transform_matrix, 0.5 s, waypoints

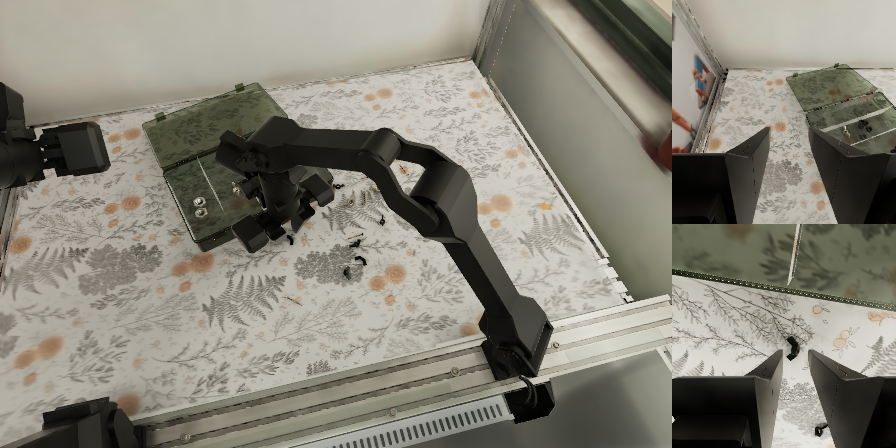R 309 2 27, 0 0 -100, 44 -90 0, 23. L 352 300 282, 74 -1 -67, -2 -100 -1, 35. Camera -119 7 716, 52 -12 -84, -23 -97 0
right matrix: 0.899 0.438 -0.004 0.309 0.438 -0.899 -0.003 0.002 -0.005 0.001 -1.000 0.027; gripper: 0.023
left matrix: 0.668 -0.022 0.743 0.352 -0.023 -1.000 -0.009 0.300 0.743 -0.011 -0.669 0.282; gripper: 0.035

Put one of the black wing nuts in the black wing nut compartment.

right matrix: 0.896 0.445 -0.004 0.309 0.445 -0.896 -0.003 0.002 -0.005 0.001 -1.000 0.009
left matrix: 0.669 -0.022 0.743 0.352 -0.023 -1.000 -0.009 0.300 0.743 -0.012 -0.670 0.282
